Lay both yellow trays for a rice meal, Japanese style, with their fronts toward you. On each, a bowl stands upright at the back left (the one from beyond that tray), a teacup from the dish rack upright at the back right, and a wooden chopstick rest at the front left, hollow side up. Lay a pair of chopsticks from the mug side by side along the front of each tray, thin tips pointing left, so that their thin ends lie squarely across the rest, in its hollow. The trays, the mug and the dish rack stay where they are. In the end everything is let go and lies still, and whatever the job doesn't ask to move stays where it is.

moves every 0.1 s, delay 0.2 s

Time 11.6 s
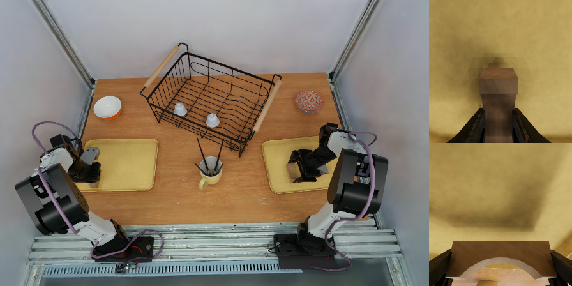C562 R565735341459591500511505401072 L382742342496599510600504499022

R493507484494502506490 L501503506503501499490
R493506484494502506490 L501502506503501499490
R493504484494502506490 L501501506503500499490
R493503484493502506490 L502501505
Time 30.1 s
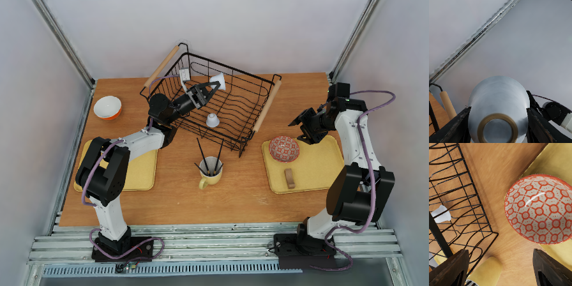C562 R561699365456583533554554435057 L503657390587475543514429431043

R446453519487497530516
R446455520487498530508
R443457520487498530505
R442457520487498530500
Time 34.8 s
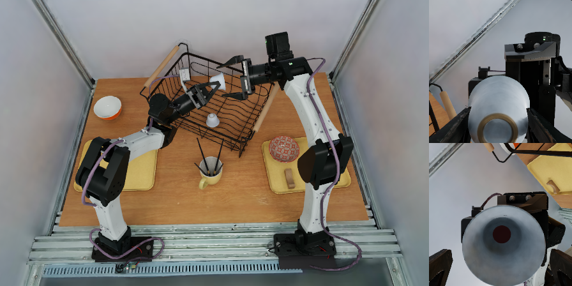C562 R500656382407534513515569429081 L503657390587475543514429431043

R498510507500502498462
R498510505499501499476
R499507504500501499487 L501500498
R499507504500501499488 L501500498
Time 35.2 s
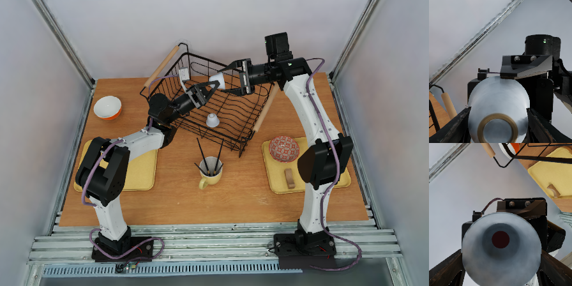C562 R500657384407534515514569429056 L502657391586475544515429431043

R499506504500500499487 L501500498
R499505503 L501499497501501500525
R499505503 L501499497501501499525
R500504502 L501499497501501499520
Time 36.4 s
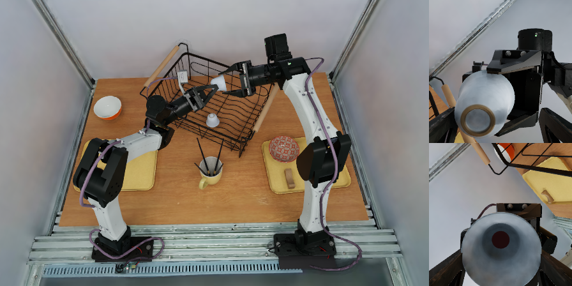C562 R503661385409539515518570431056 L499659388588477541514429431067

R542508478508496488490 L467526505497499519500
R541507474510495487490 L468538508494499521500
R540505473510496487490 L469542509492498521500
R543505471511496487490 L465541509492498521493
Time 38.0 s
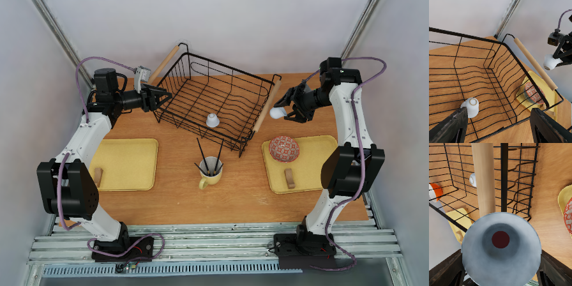C562 R551687372438574524566566465056 L462672391584532543553458427053

R538511488513491486490 L460543500490499521492
R536510489513492486490 L462539500491499520495
R537511490513492486490 L460539500491499521495
R537512490513491485490 L459540499490500521495
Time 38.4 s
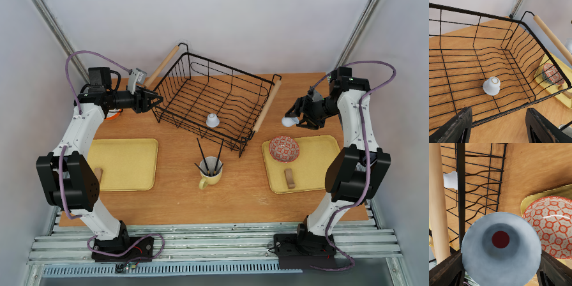C562 R563695369447581526577559475056 L453679393578546543560466427046

R535510491512492486490 L461538499490500520500
R536512493512492485490 L459539498490500520500
R537513494512491484490 L459539497490499520500
R535512495512492485490 L461536496490499519500
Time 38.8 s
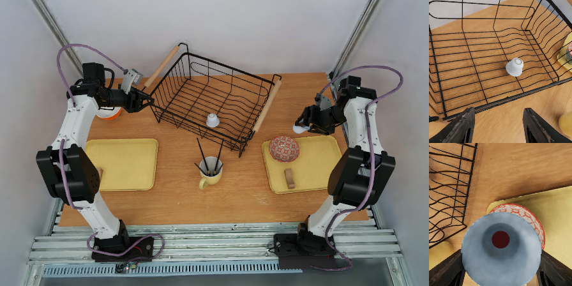C562 R574703367456585528586549486056 L444686395568559543565477428041

R536513496512492483490 L459536498490499520494
R537514497512492483490 L458536498490500521494
R534512498511492484490 L460535498490500519500
R535514500511493483490 L458536497489499520500
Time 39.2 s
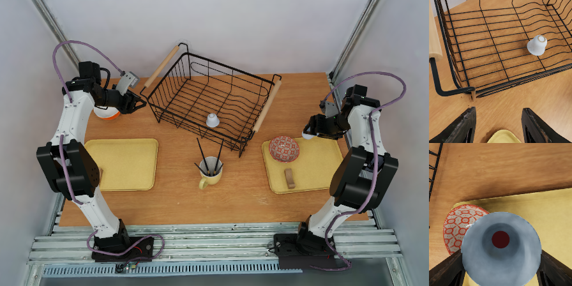C562 R584712366466589531593537497056 L435692397557571542568488428038

R535516501511493482490 L456536496489499520500
R531515500510493483490 L459533496490499519500
R530515502510494483490 L455535497490499521500
R530515504511494483490 L452537498489499523500
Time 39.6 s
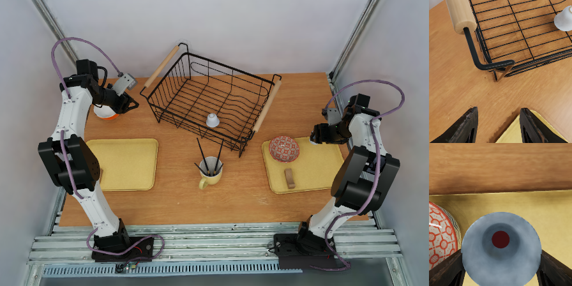C562 R593722365477591533597522507056 L426699400543580541570500428036

R523508504509496487490 L460532497489499518500
R518505504508498491490 L457534497489499519500
R514502506507499494490 L454536496489499521500
R509501503506500496490 L460531494490499518500
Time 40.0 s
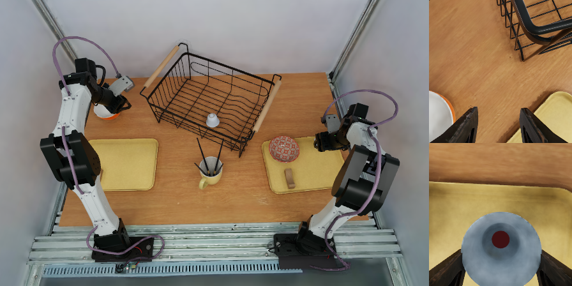C562 R599730365487592536599508514056 L416705403528587540569511428036

R507503500504501499490 L459532496490498519500
R506504499503502500490 L460531497490498518500
R505504499503502501490 L460530500491498518500
R504503498 L467525498492499514500
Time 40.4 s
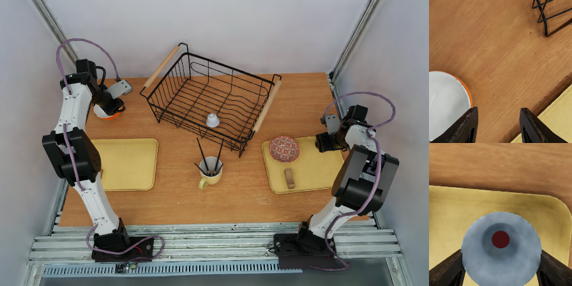C562 R601732366491591540599502517056 L408711404513592537566520428036

R503503497 L470524497492499512500
R503502497 L472521496493498510500
R503503497 L473521497493498510500
R502503497 L475523496493498509500
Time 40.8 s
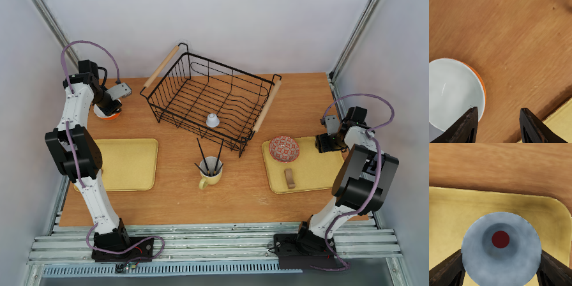C562 R602733367492591541599501517056 L402716406502593536563526427036

R502503497 L476522495493498508500
R502501496 L478520495493498507500
R502501496 L480521494493498506500
R502501496 L481522494492498505500
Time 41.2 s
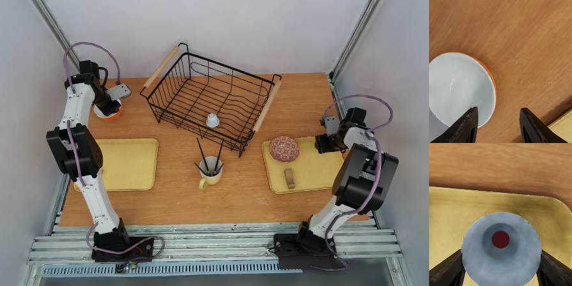C562 R602735367492591541599501517056 L398718408496593536561531427036

R502502496 L482523494493498505500
R502501496 L483521492493498504500
R502500496 L484518491493498503500
R502499496 L486517489492498502500
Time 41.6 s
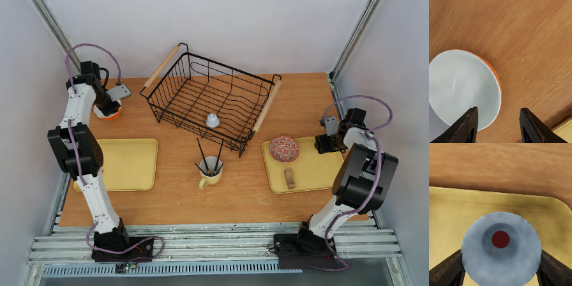C562 R602735367492591542599501517056 L397720409493593536560533427036

R502499496 L487518487491498502500
R502499497 L487518487491498502500
R500498498 L487518487491498502500
R499499498 L488516488492498501500
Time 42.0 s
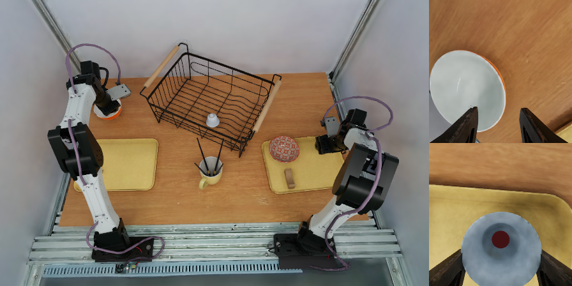C562 R603736366492590542599501516056 L396720410492593537560534428036

R498499498 L492511490494499501500
R498499499 L497502494497500500500
R498498499 L501497497
R498499499 L503497500
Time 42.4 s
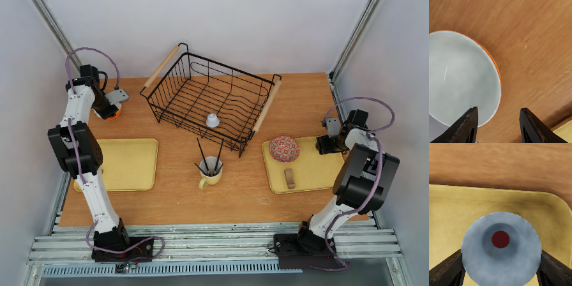C562 R603736366491590542599502515056 L392726407490595530561530427036

R498499499 L502497501
R498499499 L502497501
R498499499 L502497502
R498499499 L502498501
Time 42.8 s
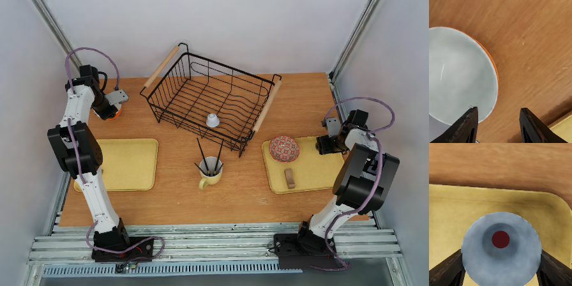C562 R603736366491590542599502515056 L392726406490595529561529426036

R498499499 L502498501
L502498501
L501498501
L501498501
L501498501
L501498501
L501498501
L501498501
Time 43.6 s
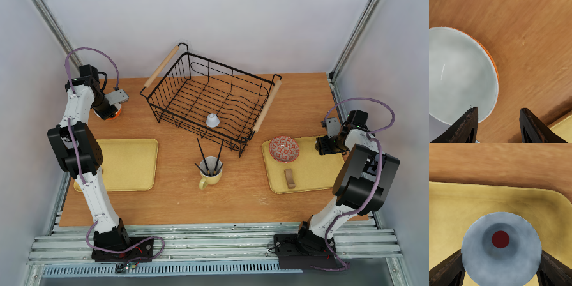C562 R603736366491590542599503515056 L392726406490595529561529426036

R501499501 L501498501
L501498501
R501499501
R500499502
hold
R501498501500500499519 L499502502
R501498501500500499519 L499507504
R501495500500500499516 L499516508500500501500
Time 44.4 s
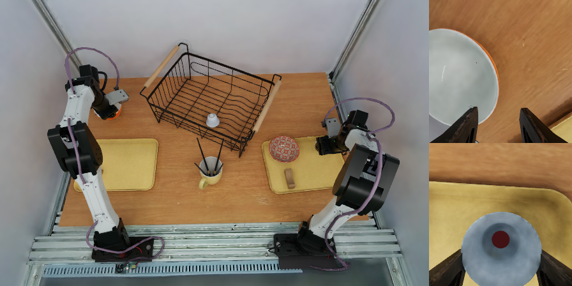C562 R602736366491590542599503515057 L392725406490595529561529426036

R502492500 L499525511
R501482499501499499500 L498533511
R500473499 L497541510496499501500
R496461502504496498500 L498541507495499501500
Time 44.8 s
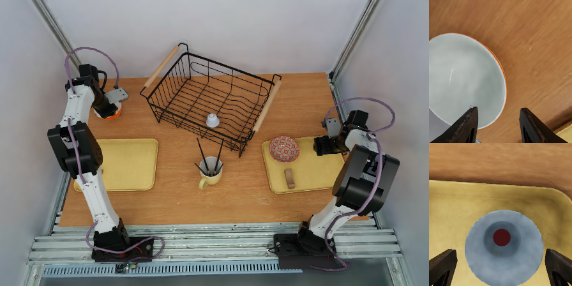C562 R602735365491591541599503515073 L392725409490594532561532427036

R492453505506493498500 L498535504496500501500
R492464504505493499500 L499524503497500501500
R486466506505491499500 L499518502
R480468507504490499500 L500519499496500501500
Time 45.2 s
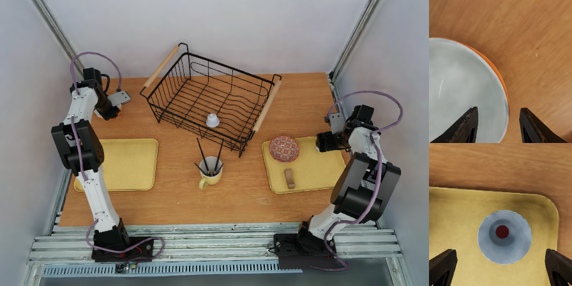C562 R602724365491589545599501516073 L391732411490594532561531427036

R480473508504490499500 L500519498496499501500
R477467511505489499500 L500519498496499501500
R475465513506489499500 L500519498496500501500
R478471512504490499500 L500518497496500501500
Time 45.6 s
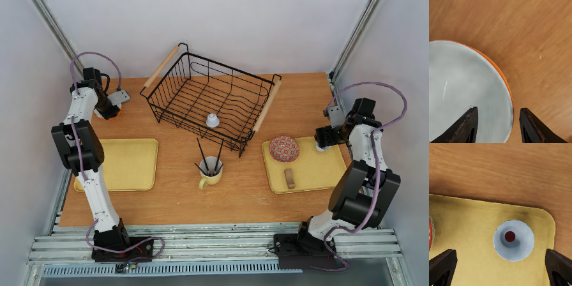C562 R597715366489587549598501522073 L391732412490594533561532427036

R474470513505489499500 L500514497496500501500
R472470513504489499500 L500507497
R475474512504490499500 L500502498
R471472513504490499500 L500500498500500500464
